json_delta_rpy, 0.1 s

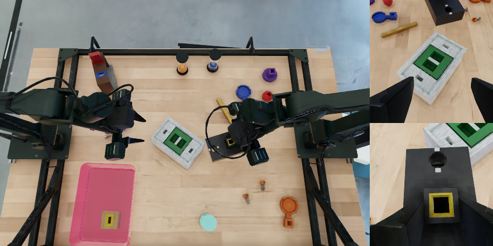R -36 -146 158, -18 54 -82, 96 29 -2, 28. L -18 120 224, -2 -72 -70, -100 3 0, 55. Camera -226 -8 932, 31 0 -95, 0 -100 -1

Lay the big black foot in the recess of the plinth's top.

{"right": {"position": {"x": 3.9, "y": 15.2, "z": 1.2}, "rotation": {"roll": -0.6, "pitch": -0.3, "yaw": -4.9}, "grip": 0.00}}
